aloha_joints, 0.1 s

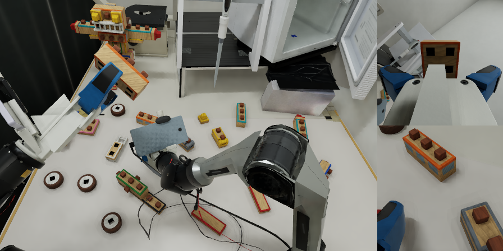R joints 58 112 -51 65 -39 101, 373 66 31, 78 35 -52, 39 -92 -3, 17. L joints -21 39 -27 46 -29 37, 246 88 402, 72 -61 33, -57 -25 78, 59. Camera -136 -16 705, 66 -5 -75, -3 -100 5
[-0.362, 0.673, -0.468, 0.802, -0.512, 0.644, 0.41, 1.005, 1.948, -0.890, 1.134, -0.689, 1.764, 0.12]

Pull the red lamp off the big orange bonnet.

[-0.362, 0.673, -0.468, 0.802, -0.512, 0.644, 0.13, 1.009, 1.945, -0.877, 1.121, -0.718, 1.767, 0.00]
